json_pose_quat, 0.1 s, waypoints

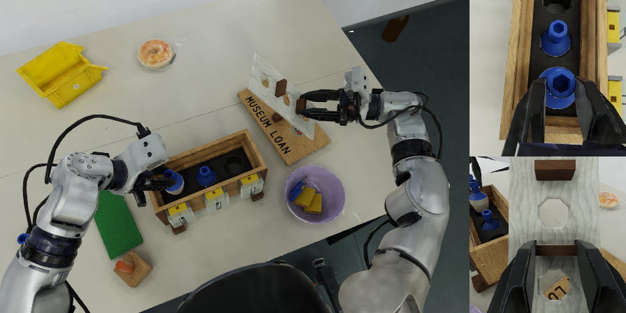R 360 -239 185, 49 85 -18, 87 -49 1, 32. L 323 56 142, 4 -64 -76, -100 -9 3, 21. Camera 82 8 688, 40 -14 -91, -34 -94 0
{"right": {"position": [0.360, -0.239, 0.185], "rotation": [0.319, -0.662, -0.389, -0.555], "gripper": 0.032}, "left": {"position": [0.323, 0.056, 0.142], "rotation": [0.242, 0.698, -0.629, 0.244], "gripper": 0.021}}

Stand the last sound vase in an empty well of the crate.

{"right": {"position": [0.360, -0.240, 0.184], "rotation": [0.318, -0.662, -0.386, -0.558], "gripper": 0.001}, "left": {"position": [0.324, 0.055, 0.130], "rotation": [0.243, 0.690, -0.636, 0.248], "gripper": 0.015}}
